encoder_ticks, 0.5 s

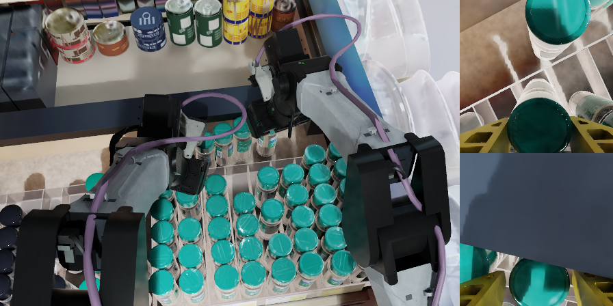R joints 6 145 122 -47 -3 -7, 563 -103 118, 34 10 -93, 26 -97 -1, 51. L joints -10 124 82 -25 6 14, 475 80 112, 37 -17 -91, -42 -91 0, 41. Camera 106 43 801, 50 -7 -86, -14 -99 0
2121,3695,3437,1516,2011,1963,51,1935,3453,2985,1761,2115,2208,41

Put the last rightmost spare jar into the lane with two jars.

2121,3695,3437,1517,2011,1964,28,1934,3453,2987,1759,2115,2207,56
